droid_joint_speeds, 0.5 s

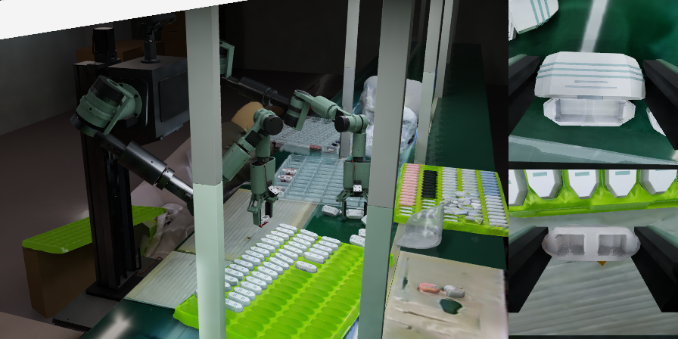R joints 147 -97 -99 -85 20 135 55, 404 -128 82, 1 1 -100, -25 -97 -1, 54. L joints 13 88 -22 -31 -78 77 37, 648 171 5, 2 -12 -99, -97 -25 1, 64. Camera 938 -1677 846, -32 88 -34, 94 34 0

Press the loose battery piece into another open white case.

[0.00, 0.00, 0.00, 0.00, 0.00, 0.00, 0.00, 0.33, -0.02, -0.03, 0.00, -0.06, 0.00, 0.03, -0.03, 0.21]
